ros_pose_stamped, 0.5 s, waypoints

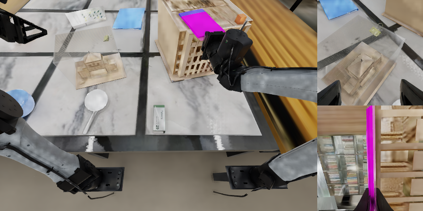R 501 -131 276, 100 5 -1, -1 0 -100, 6. L 427 465 339, 72 -44 -53, -53 -85 0, 62. Camera 5 75 574, 49 -2 -87, -1 -100 1
right_pose: {position: {x: 0.5013, y: -0.1312, z: 0.2759}, orientation: {x: -0.517, y: 0.490, z: -0.483, w: 0.510}}
right_gripper: {position: 0.0056}
left_pose: {position: {x: 0.4267, y: 0.4655, z: 0.3385}, orientation: {x: 0.842, y: -0.240, z: 0.465, w: 0.130}}
left_gripper: {position: 0.0619}

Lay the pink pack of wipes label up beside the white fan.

right_pose: {position: {x: 0.4617, y: -0.0858, z: 0.3430}, orientation: {x: -0.596, y: 0.408, z: -0.544, w: 0.427}}
right_gripper: {position: 0.0000}
left_gripper: {position: 0.0633}
